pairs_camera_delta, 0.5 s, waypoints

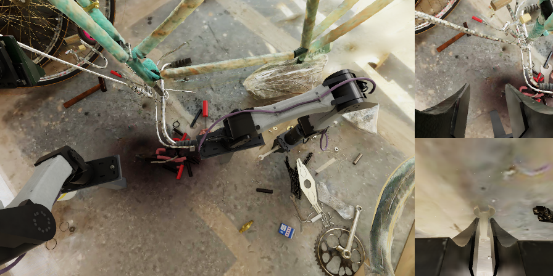R 311 49 1006, -10 34 93, 50 83 -25, 13. L -433 -165 537, 2 -55 84, 100 0 -2, 47. Camera 988, 0 -29 -96

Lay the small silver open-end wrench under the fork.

R: position x=-13 y=-15 z=-29 rotation rx=+0.5 ry=+0.6 rz=-0.1 grip=-13 | L: position x=+23 y=+19 z=+26 rotation rx=-2.4 ry=+1.8 rz=+6.4 grip=-1
